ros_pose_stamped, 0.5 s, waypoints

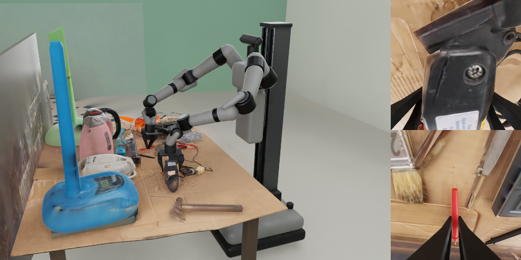R 506 -182 18, 14 2 -99, -9 100 0, 8. L 477 166 35, -1 0 -100, -98 22 1, 74. Camera 914 1700 813, -32 -88 -34, -94 34 0
right_pose: {position: {x: 0.5064, y: -0.1820, z: 0.0184}, orientation: {x: -0.045, y: 0.997, z: 0.005, w: 0.068}}
right_gripper: {position: 0.0079}
left_pose: {position: {x: 0.4767, y: 0.1658, z: 0.0350}, orientation: {x: 0.624, y: -0.781, z: -0.003, w: 0.005}}
left_gripper: {position: 0.0744}

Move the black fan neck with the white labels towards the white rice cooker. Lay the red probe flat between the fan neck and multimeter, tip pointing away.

right_pose: {position: {x: 0.5030, y: -0.1848, z: 0.0656}, orientation: {x: -0.047, y: 0.996, z: 0.000, w: 0.071}}
right_gripper: {position: 0.0000}
left_pose: {position: {x: 0.4773, y: 0.1637, z: 0.0637}, orientation: {x: 0.624, y: -0.781, z: -0.003, w: 0.005}}
left_gripper: {position: 0.0400}
